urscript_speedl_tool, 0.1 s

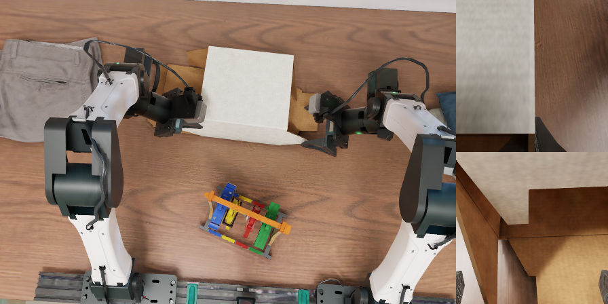R 188 870 332, -77 63 12, 17 1 99, 92. L -73 847 327, 73 68 -9, -13 0 -99, 3. Camera 921, 0 96 30, 100 0 0

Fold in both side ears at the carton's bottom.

speedl(in_tool([0.011, 0.029, 0.022, 0.09, -0.01, 0.04]), a=5) # right
rq_move(3) # right
speedl(in_tool([0.000, 0.000, 0.000, 0.00, 0.00, 0.00]), a=5) # left
rq_move(255) # left
